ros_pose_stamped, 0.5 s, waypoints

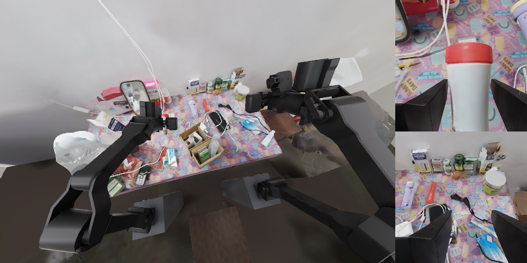R 353 -273 289, 78 3 -63, 3 -100 0, 41. L 433 154 103, 60 -17 -78, -22 -97 5, 43. Camera 87 28 631, 43 -8 -90, -20 -98 -1
right_pose: {position: {x: 0.3527, y: -0.2730, z: 0.2887}, orientation: {x: -0.902, y: -0.014, z: -0.432, w: 0.007}}
right_gripper: {position: 0.0409}
left_pose: {position: {x: 0.4329, y: 0.1537, z: 0.1029}, orientation: {x: 0.939, y: -0.097, z: 0.325, w: 0.058}}
left_gripper: {position: 0.0433}

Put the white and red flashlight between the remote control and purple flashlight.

right_pose: {position: {x: 0.3526, y: -0.2732, z: 0.2887}, orientation: {x: -0.902, y: -0.014, z: -0.432, w: 0.007}}
right_gripper: {position: 0.0426}
left_pose: {position: {x: 0.5077, y: 0.0715, z: 0.0643}, orientation: {x: 0.964, y: -0.077, z: 0.255, w: 0.029}}
left_gripper: {position: 0.0000}
